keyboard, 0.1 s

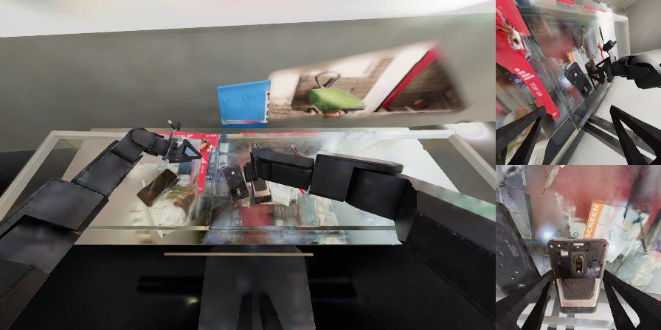R 35 599 289, -1 100 1, 99 1 16, 72. L -209 477 317, 75 66 3, 63 -70 -33, 99. Base. Camera 611, -2 86 51, 100 2 0

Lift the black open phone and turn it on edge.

R> r2 x41
